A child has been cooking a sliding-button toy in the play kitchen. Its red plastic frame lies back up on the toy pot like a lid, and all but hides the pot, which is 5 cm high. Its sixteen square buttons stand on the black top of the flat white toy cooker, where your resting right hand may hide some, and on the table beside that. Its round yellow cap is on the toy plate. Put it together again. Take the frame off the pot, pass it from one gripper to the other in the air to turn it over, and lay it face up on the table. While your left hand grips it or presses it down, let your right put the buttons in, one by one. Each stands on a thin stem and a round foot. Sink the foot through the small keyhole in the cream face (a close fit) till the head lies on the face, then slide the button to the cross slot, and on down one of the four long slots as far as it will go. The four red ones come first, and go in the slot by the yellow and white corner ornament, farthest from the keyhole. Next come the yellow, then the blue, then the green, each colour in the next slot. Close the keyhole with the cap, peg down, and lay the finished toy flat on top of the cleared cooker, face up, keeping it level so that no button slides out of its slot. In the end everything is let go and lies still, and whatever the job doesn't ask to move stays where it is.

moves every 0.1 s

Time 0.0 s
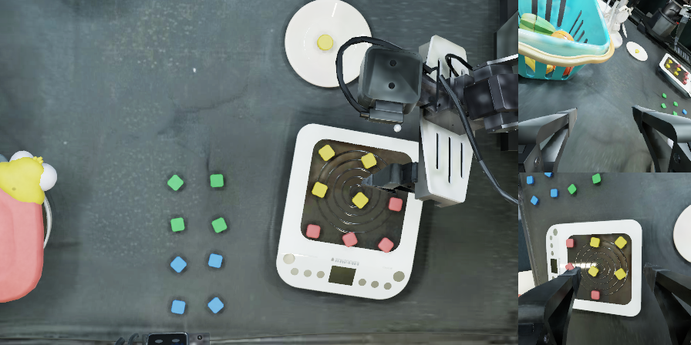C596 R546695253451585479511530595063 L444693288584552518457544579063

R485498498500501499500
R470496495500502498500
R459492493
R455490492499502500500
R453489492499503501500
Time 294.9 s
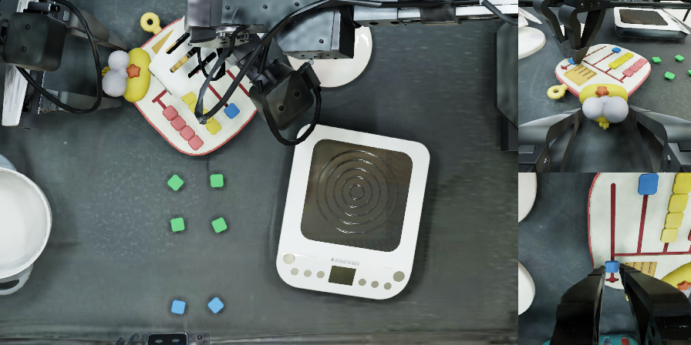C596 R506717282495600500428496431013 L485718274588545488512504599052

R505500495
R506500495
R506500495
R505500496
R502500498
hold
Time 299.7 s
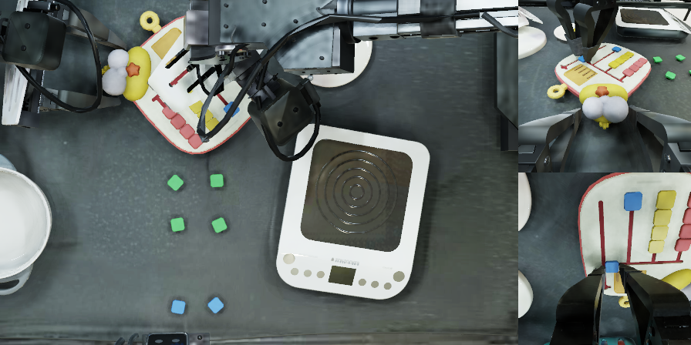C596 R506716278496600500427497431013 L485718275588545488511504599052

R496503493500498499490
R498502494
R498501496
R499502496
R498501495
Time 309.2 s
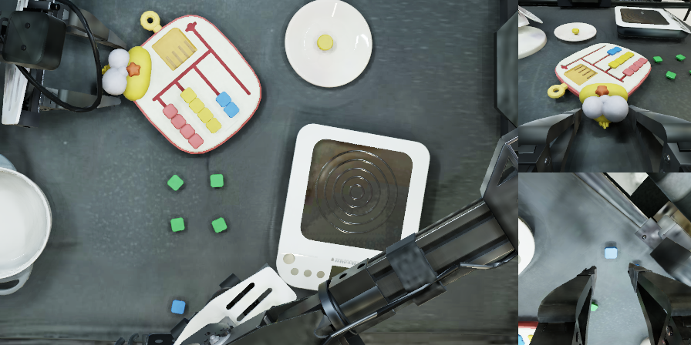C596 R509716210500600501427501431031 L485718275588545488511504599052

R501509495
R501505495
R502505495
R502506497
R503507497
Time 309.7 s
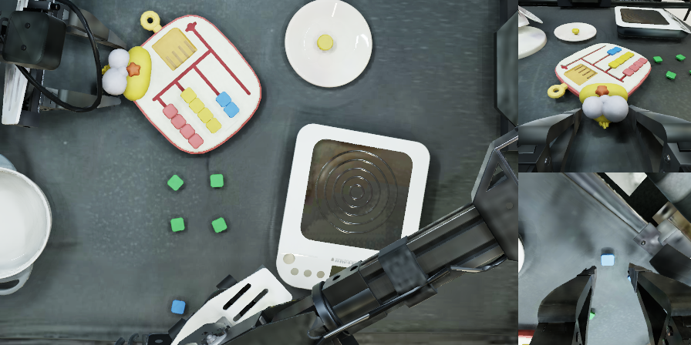C596 R509719209499600501427500431031 L485718275588545488511504599052

R502506497
R504505498
R504503498
R505501498
R505501498
R504501499
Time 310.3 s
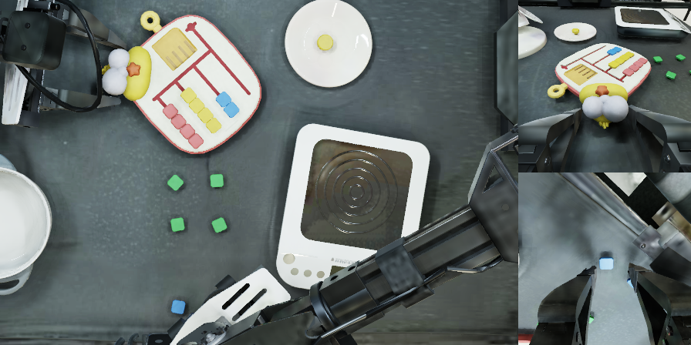C596 R509721209499600500427500431031 L485718275588545488511504599052

R504501498
R503500498
R502499499
hold
hold
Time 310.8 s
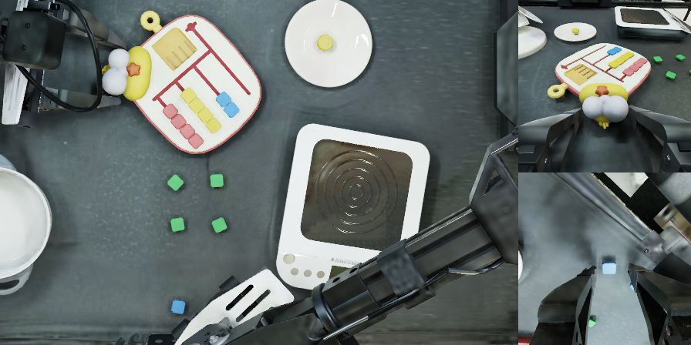C596 R510721209500600501427500431031 L485718275588545488511504599052

R499498500
hold
R499498500
hold
R499498500
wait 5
R500499499499500500469
R500498499499500500469
R499498500500500500483
R500499500500500500488
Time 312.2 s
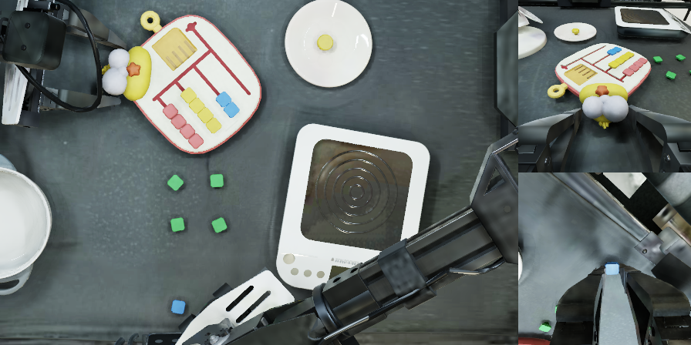C596 R510721208500600500427500432013 L485718275588545488511504599052

R500500500500500500488
R500500500500500500488
R500494500
R499489500
R499476505
R498465509
R497469521
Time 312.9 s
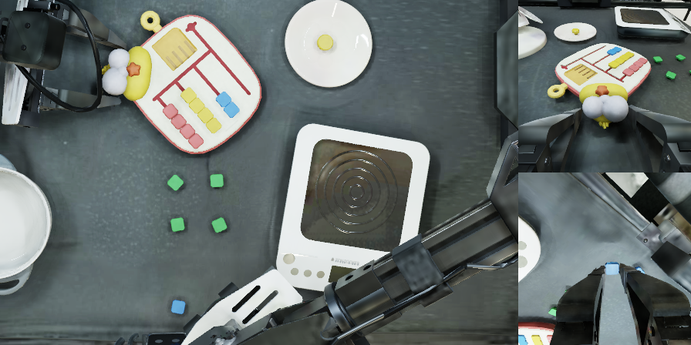C596 R511713210500600500428500431013 L485718275588545488511504599052

R496481535
R497493542
R499499543
R501502543500501501490
R501503544
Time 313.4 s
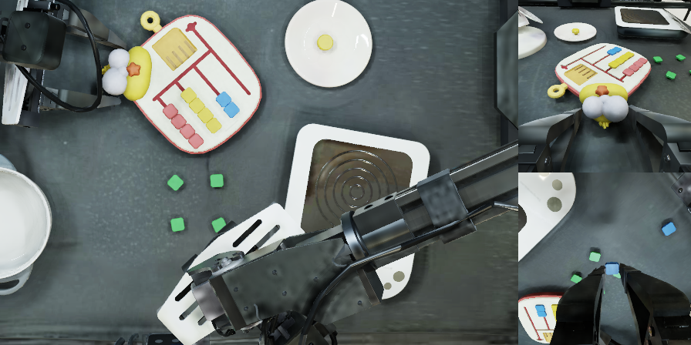C596 R510709227499600500428499431013 L485718275588545488511504599052

R501503545
R501503545
R501504545
R502504545
R502504545500501500490
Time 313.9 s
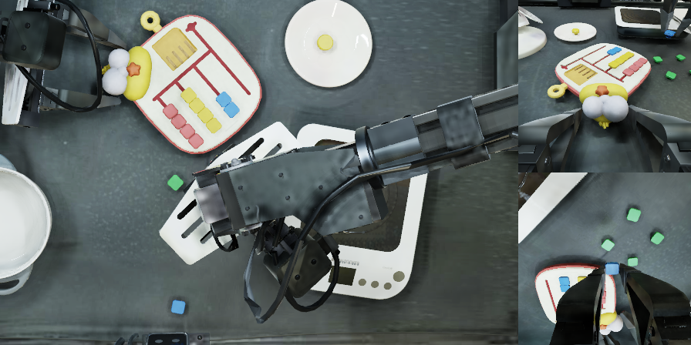C596 R510709245498600500428498431013 L485718275588545488511504599052

R502504544
R503505544
R503505544500502500490
R503505544
R502506545
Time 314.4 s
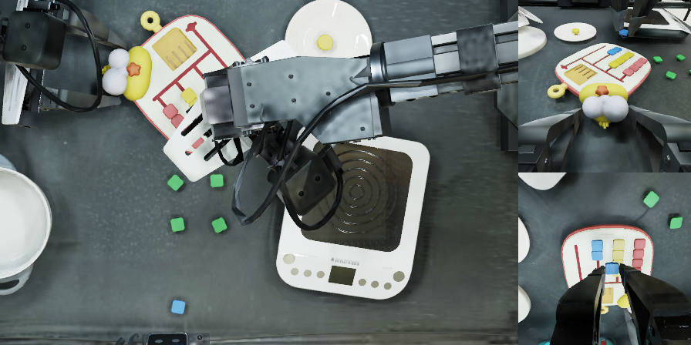C596 R510708264496600499428497431013 L485718275588545488511504599052

R501507542
R501507537
R502507527
R498509520
R495510516
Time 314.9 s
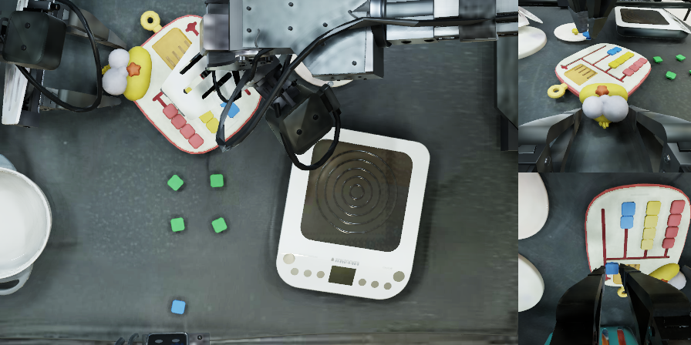C596 R509709277495600500427496431013 L485718275588545488511504599052

R493512514
R493513512
R495512509
R494512507
R494513507
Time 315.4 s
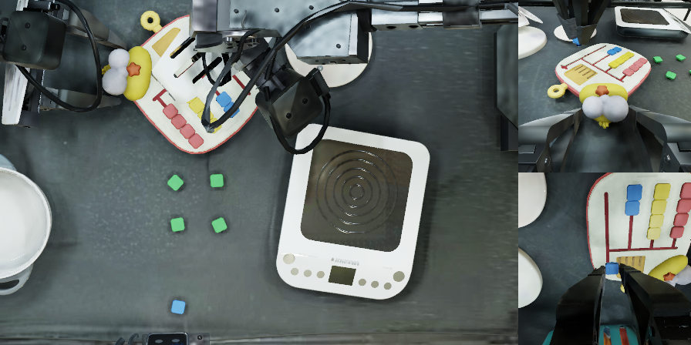C596 R507710280496600500427496431013 L485718275588545488511504599052

R494514508
R494513509
R496513507
R497511505
R499509503
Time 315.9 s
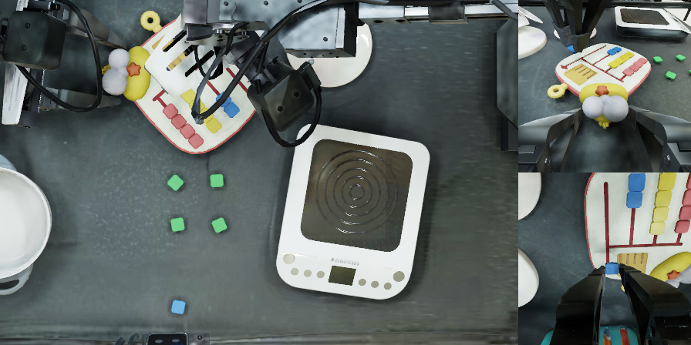C596 R505712281496600500427497432013 L485718275588545488511504599052

R499509503
R499509503
R499506503
R499503502
hold
